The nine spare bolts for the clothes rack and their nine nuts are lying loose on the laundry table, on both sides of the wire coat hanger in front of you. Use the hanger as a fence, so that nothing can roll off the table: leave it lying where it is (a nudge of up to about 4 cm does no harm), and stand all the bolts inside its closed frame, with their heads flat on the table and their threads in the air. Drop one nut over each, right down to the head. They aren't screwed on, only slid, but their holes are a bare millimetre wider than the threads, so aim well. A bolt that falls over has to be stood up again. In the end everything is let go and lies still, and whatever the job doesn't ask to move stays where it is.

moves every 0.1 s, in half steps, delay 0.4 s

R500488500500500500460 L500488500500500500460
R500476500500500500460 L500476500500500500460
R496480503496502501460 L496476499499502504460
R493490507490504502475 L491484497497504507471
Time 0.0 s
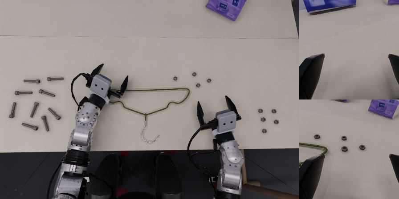C576 R555667291484522596598489518083e551653200 L477669313542520589590508456083e453654226

R480500515482508503488 L483492493492508515483
R467504522474510504500 L478494489489512520494
R458508527466514503500 L469496487484516529500
R452512528460514504500 L467498485483520533500
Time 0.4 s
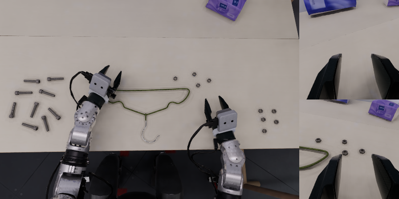C576 R554664291485523596598488518033e551653201 L477666313542521589589509456032e452653226

R450516528454516503500 L463496484481520535500
R452518526452516502500 L463492486483520535500
R451520524452516502500 L461492486481520535500
R453526522452518502500 L459494486481520535500
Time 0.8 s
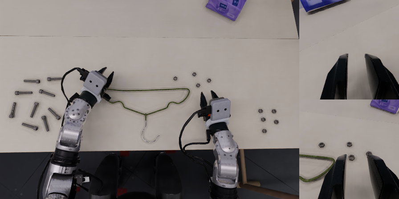C576 R548663296490535593599493513026e549653209 L472666311545533583583518448021e446651227

R453526522450518502500 L457494487481520535500
R457522523451518500500 L455494487483518535500
R462522518456514501500 L455492487483518535500
R468522513462512500500 L453494487484518537500
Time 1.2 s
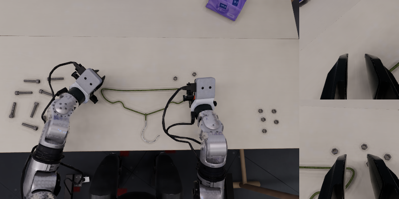C576 R538662303496556583600499505026e541649225 L466665308547552572570528434021e437645231

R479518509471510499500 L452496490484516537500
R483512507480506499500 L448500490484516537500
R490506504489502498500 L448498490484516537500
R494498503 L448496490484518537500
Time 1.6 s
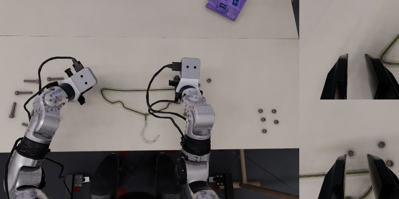C576 R530664308502574567600501496026e530640239 L460664305543569559553534422021e430637234

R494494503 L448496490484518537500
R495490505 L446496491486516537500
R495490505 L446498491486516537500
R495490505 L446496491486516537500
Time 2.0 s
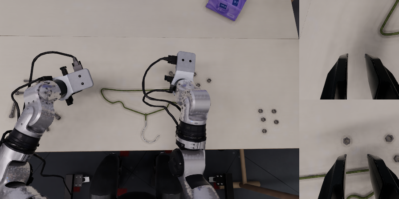C576 R528667309504582557600501491026e527634244 L453665303532583545534535413021e427630237

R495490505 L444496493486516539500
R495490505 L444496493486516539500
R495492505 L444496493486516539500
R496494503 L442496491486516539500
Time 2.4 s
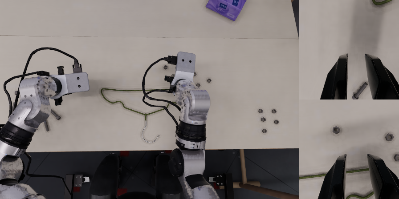C576 R528667309504582557600501491026e527634244 L446665300519593533515530406021e425624240

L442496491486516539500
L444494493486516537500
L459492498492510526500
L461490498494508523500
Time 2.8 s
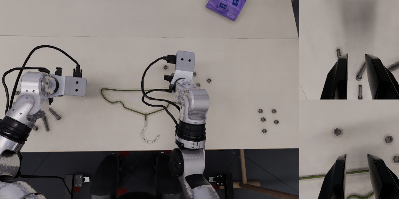C576 R528666309505582557600500492026e527634244 L439666297501598521496521402021e425620242

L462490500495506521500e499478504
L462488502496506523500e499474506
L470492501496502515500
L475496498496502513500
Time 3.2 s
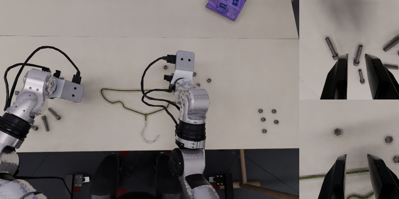C576 R528666309505582557600500492026e527634244 L433667295484598513481510402021e426618243

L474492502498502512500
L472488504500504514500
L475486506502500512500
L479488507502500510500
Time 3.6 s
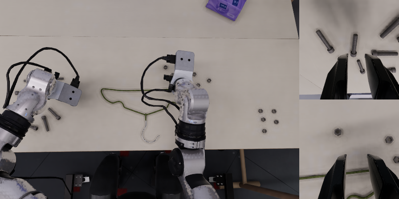C576 R528666309505582557600500492026e527634244 L429667294473596510473502404021e426615244

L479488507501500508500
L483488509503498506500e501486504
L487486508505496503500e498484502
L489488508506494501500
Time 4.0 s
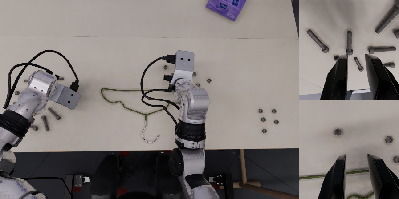C576 R528666309505582557600500492026e527633244 L427668293467594508469497405021e426615244

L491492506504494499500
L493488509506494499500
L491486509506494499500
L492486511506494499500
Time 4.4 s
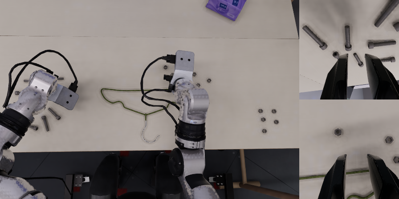C576 R528666309505582557600500492026e527633244 L425668293463593507467494406021e426614245

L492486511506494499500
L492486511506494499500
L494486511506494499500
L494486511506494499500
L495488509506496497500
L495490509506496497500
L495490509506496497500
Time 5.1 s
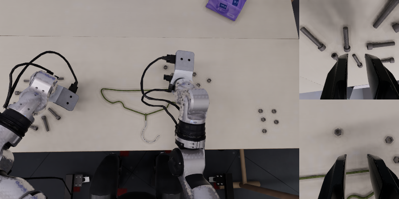C576 R528666309505582557600500492026e527633244 L425668292463593507467494406021e426614245

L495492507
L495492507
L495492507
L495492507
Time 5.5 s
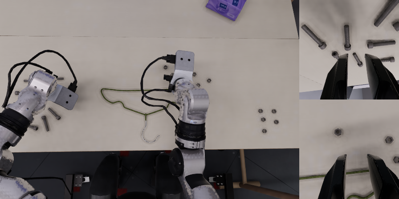C576 R528666309505582557600500492026e527633244 L425668293463593507468495406021e426614245

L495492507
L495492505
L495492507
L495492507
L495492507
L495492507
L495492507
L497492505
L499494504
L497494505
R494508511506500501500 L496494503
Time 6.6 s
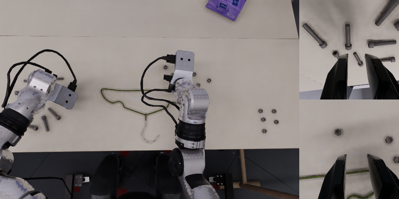C576 R528666309505582557600500492026e527634244 L425667293464593508468496405021e426613245

R487514520512500500500 L497494505
R484520527514500500500 L497494505
R486524527514500498500 L497494505
R486524529514502498500 L499494504
R484526527514502498500 L499494504
R486526527514502500500 L498496502
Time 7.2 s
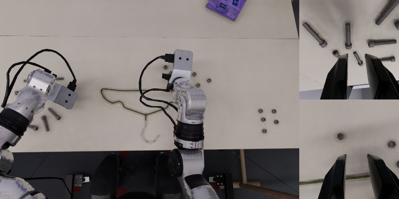C576 R526667312505579561600500492026e526634243 L424667293464593508468496405021e426613245

R486524529516500499500 L498496502
R486524529516500499500 L498496502
R486522525514500498500 L496496503
R489514518510500498500 L496496503
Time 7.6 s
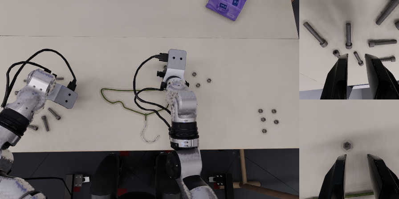C576 R523670316505574568600500492026e525635243 L424667293464593508469496405021e426613245

R496514511 L496496503
R501518504 L498496502
R502520502 L498496502
R504516501 L498496502
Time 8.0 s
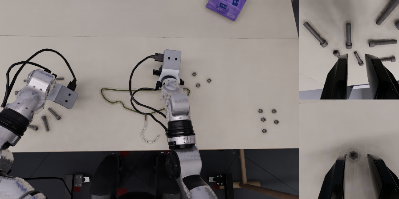C576 R521674321506568573600500492026e525634243 L424667293464593508469496405021e426613245

R504516501
R504516501 L498496502
R502514500 L498498502
R502508500 L498498502
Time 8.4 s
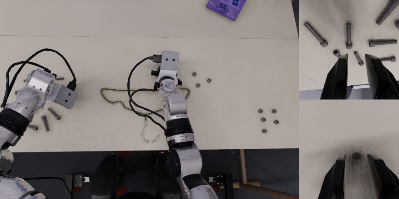C576 R520677321506567574600500492026e525633244 L424667293464593508469496405021e426613245

L498496502
hold
hold
hold
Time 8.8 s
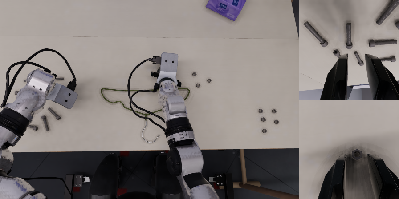C576 R520679321506567574600499492026e525632245 L424667293464593508469496405021e426613245

hold
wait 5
R500502500
hold
R500502500500500500474
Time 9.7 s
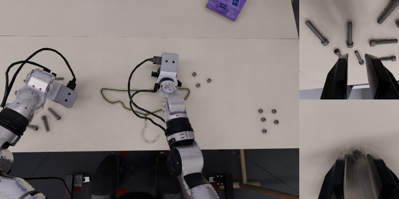C576 R520679321506566574600500492026e525632245 L424666294464593509469497405021e426613245

R500502500500500500474
R500502498500500500488
R500502498500500500489
R500502498498500500489
R499506496
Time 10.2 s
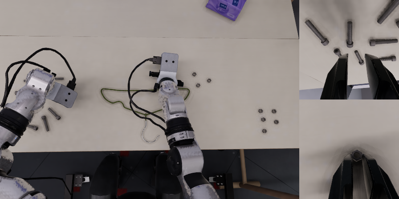C576 R520679322506566575600500492013e525632245 L424666294464593509469497405021e426613245

R499486496
R500464498
R505462495502500500490
R511474490
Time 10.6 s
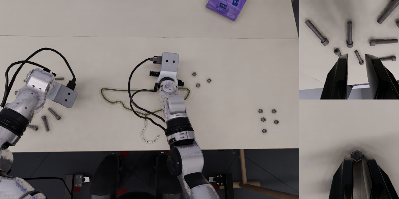C576 R520679322506566575600500492013e525632245 L424666294464593509469497405021e426613245

R524482484504496499490
R533482480506494499490
R548480474510492498490
R552478469512490498490
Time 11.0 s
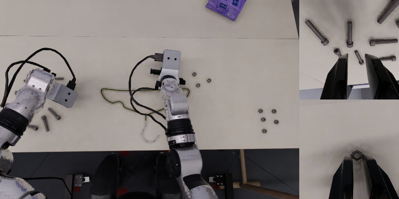C576 R521675321506566575600500491013e525634243 L424666294464593509469497405021e426613245

R553476467512490500490
R549476468512488500490
R549478468510488500490
R549482466511488502490
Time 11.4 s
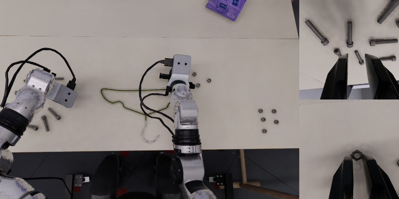C576 R529673317505564577600501493013e529641238 L424666294464593509469497405021e426613245

R547484464511490504490
R551484463511490504490
R553484465511490504490
R557482466511490504490
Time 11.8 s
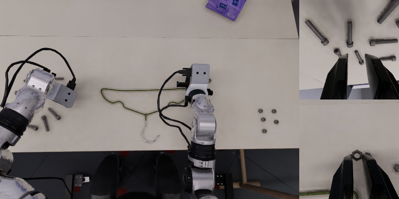C576 R541669312502558581600499499013e537647231 L424666294464593509469497405021e426613245

R557482466513492504490
R557482464513492504490
R539488476509496503490
R537488480507496503490
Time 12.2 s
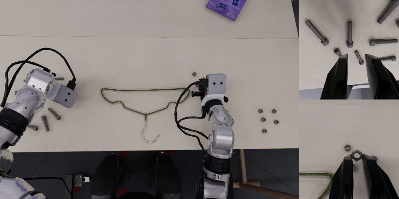C576 R550667306496554584600499505013e546649225 L424666294464593509469497405021e426613245

R535492478507496503490
R545494475507498503490
R531498481
R528498483503500504490
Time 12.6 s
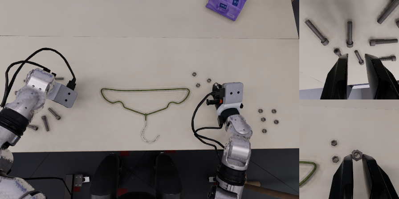C576 R558664301491548587599500510013e552649219 L424666294464593509469497405021e426613245

R528500483
R530500483502502502490
R526500484
R524500484502502502490
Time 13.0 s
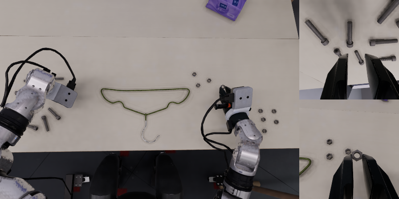C576 R563662299488545588599500513013e555649216 L424666294464593509469497405021e426613245

R524500484
R526500484502500502490
R522502486
R518502489
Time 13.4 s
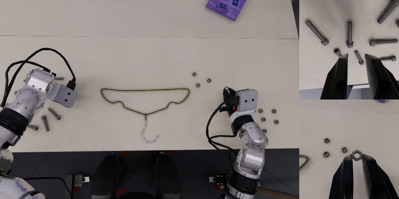C576 R565662297487544589599500514013e557648214 L424666294464593509469497405021e426613245

R513504492
R513504492
R513504492
R513504492
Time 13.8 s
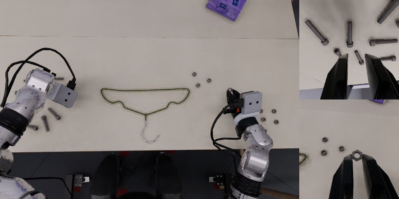C576 R567661296486543589599500516013e558648213 L424666294464593509469497405021e426613245

R513504492
R513504492
R513502492
R513502492
R509502492
R507504493
R507504495
R507502495
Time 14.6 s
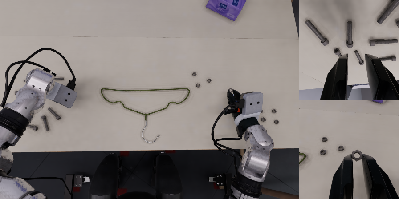C576 R568661296486543589599500515013e558648213 L424666294464593509469497405021e426613245

R507502495
R507502495
R505502495
R507502495
R506502497
R504500497
R504502497
R503502495
R504502497
R504502497
R504502497
R504502497
R504500497 L502512502
R504500497 L503524506
R504502497 L505534505500498502500
R504502497 L503538504498496502500
R504502497 L501538504
R504502497 L499536504498496502500
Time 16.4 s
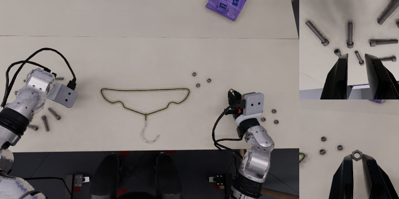C576 R568661296486542590599500515013e558648212 L425667294465593509469498405021e426614245

L498538500
L495540497
L495536495
L495530497
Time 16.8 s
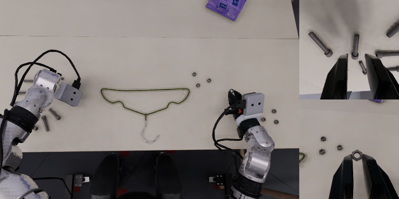C576 R569661295487543589599500515013e558648212 L427673296465593509471498404021e429617247

L495518497
L495512495
L497508494
L497508494
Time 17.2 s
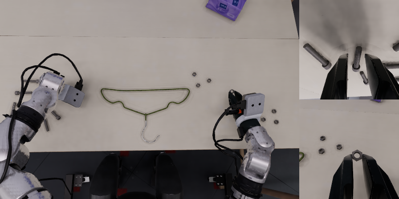C576 R569661295487543589599500514013e558648212 L427678296465593508472498404021e431620248

L497508494496502503479
L497508494496502503479
L499508494496502503491
L499508494498502500494
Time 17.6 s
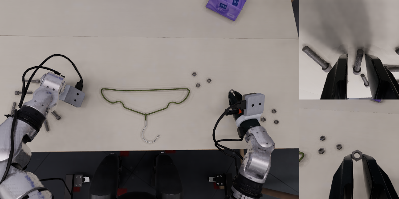C576 R569662295487543589599500514013e558648212 L427679296465593509473498404021e431621248

L501508494498502500494
L501508494498502500494
L501484494
L501460494
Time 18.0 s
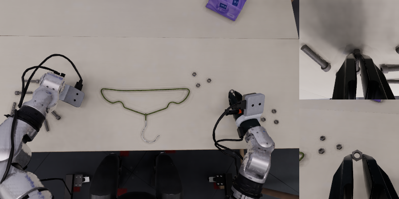C576 R569662295487543589599500514013e558648212 L426679296464593508473498404007e431621248

L501464496
L506482499
L506498497
hold
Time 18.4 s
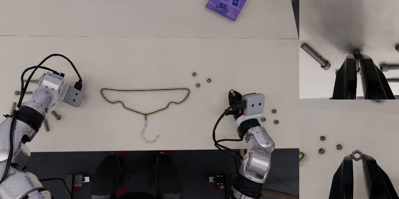C576 R569662295487543589599500514013e558648212 L425678296464593508473498404007e431620248

hold
hold
hold
L518494499499498494494
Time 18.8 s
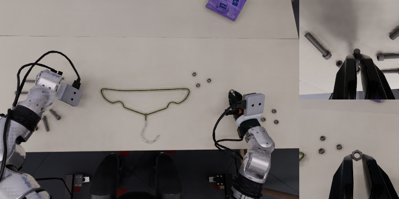C576 R569662295487543589599500514013e558648212 L425674296464593508472498404007e430618248

L533486501500496488494
L555480501500494476494
L571478503501492469494
L581476501502490465494
L585476502502490463494
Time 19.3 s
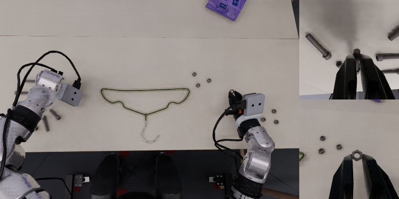C576 R569662295487543589599500514013e558648212 L427673296465593508473498404006e429618248

L587480502502490463494
L588484504502490463494e510494511
L588488504502490463494e510494511
L585492500500490464494
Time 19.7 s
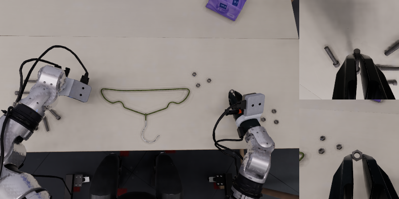C576 R569662295487543589599500514013e558648212 L438670296481598507478503402006e430617248

L583496497500490464494
L585490500502490463494
L585490500502490463494
L587492500502490463494
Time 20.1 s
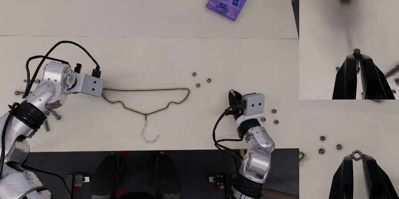C576 R569662295487543589599500514013e558648212 L452667296502600508486508401006e432616250

L585492502502490461494
L585492502502490461494
L584490503502490463494
L585490500502490463494
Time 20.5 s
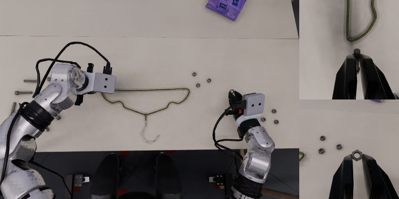C576 R569662295487543589599500514012e558648212 L465666296522597509495510401006e434619251

L583490501502490463494
L585490500502490463494
L584488503502490463494
L585486502502490463494
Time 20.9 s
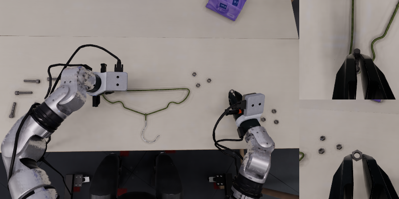C576 R569662295487543589599500514012e558648212 L479665297542590512504511401006e437624252

L584486503502490463494
L582488503502490463494
L579490501502490463494
L581488501504490463494
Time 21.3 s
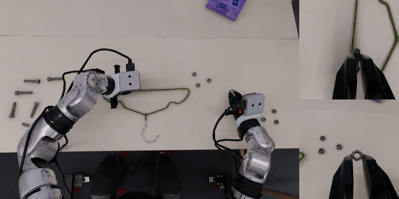C576 R569662295487543589599500514012e558648212 L494665297559579516513510401006e442630252

L583494501504490463494
L584498503504490463494
L555500501502496475494
L549500500502496477494
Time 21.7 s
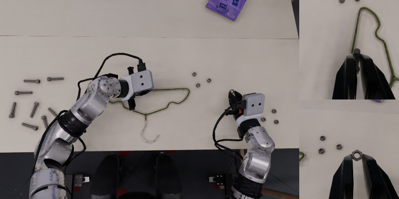C576 R569662295487543589599500514012e558648212 L507664297573565521522507403006e448636250

L548500498503496479494
L558500495504496475494
L540498496503498483494
L534498495504500485494
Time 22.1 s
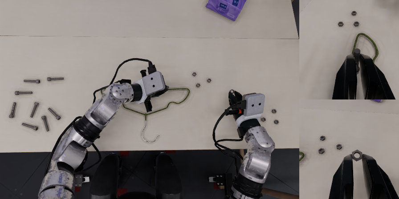C576 R569662295487543589599500514012e558648212 L518664298582551526529504404006e455641248

L534498495504500487494
L535498492502500488494
L531498493502500489494
L527496492503502491494
